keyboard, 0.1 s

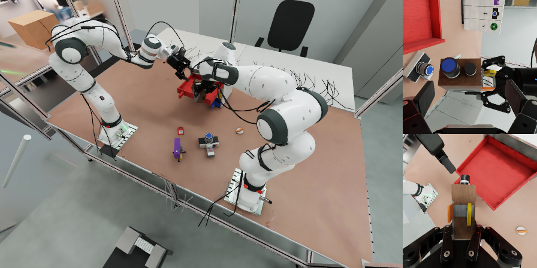R -5 711 821, -37 92 11, 89 33 31, 49. L -64 662 941, 75 42 -51, 40 -90 -15, 88. Camera 1069, 0 81 59, 100 0 0

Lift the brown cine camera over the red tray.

R> d2 r2 w1 x40 L> d1 f1 s2
